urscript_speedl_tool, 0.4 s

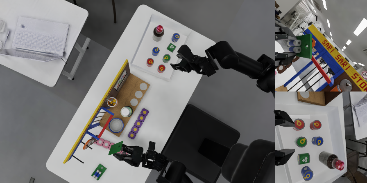R 216 1011 267, -47 82 33, 57 0 82, 54. L -96 914 -203, -97 -1 26, 19 66 73, 30. Camera 1151, 0 100 9, 100 0 0

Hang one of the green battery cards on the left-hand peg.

speedl(in_tool([0.000, 0.000, 0.000, 0.00, 0.00, 0.00]), a=5) # right
rq_move(126) # right
speedl(in_tool([-0.084, -0.095, 0.101, -0.64, -0.77, -0.71]), a=5) # left
rq_move(232) # left
